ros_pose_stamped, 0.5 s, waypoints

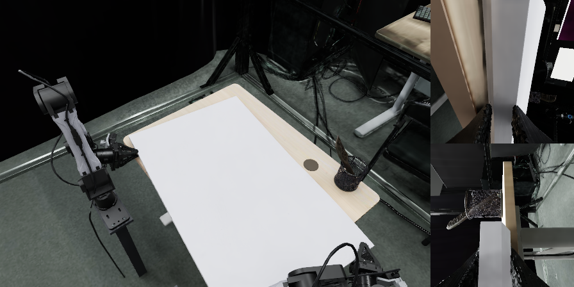R 552 -373 11, 77 64 -1, -1 0 -100, 22. L 178 379 18, 92 -21 -35, 34 -4 94, 21. Camera -49 -412 953, 40 52 -75, 79 -61 0
right_pose: {position: {x: 0.5524, y: -0.3729, z: 0.0111}, orientation: {x: -0.642, y: 0.305, z: -0.298, w: 0.638}}
right_gripper: {position: 0.0225}
left_pose: {position: {x: 0.1780, y: 0.3795, z: 0.0184}, orientation: {x: 0.631, y: 0.524, z: 0.349, w: 0.453}}
left_gripper: {position: 0.0208}

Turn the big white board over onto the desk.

right_pose: {position: {x: 0.5373, y: -0.3874, z: 0.0543}, orientation: {x: -0.636, y: 0.290, z: -0.328, w: 0.635}}
right_gripper: {position: 0.0000}
left_pose: {position: {x: 0.1957, y: 0.3799, z: 0.0284}, orientation: {x: 0.627, y: 0.507, z: 0.372, w: 0.460}}
left_gripper: {position: 0.0201}
